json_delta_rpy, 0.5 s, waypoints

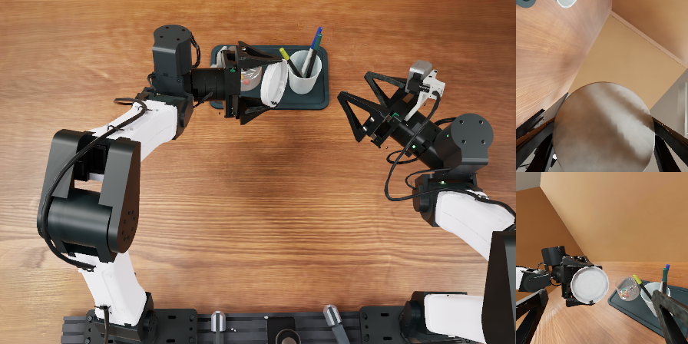R 366 -131 248, 68 73 4, 65 -58 -49, 93. L 407 4 196, 9 -99 -12, 53 -5 85, 84. Camera 8 36 881, 32 0 -95, -1 -100 0

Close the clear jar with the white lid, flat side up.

{"right": {"position": {"x": -24.3, "y": -4.6, "z": 8.3}, "rotation": {"roll": -0.3, "pitch": -0.3, "yaw": 4.2}}, "left": {"position": {"x": -5.3, "y": 60.2, "z": -28.3}, "rotation": {"roll": 17.4, "pitch": -41.5, "yaw": 5.7}, "grip": 0.46}}
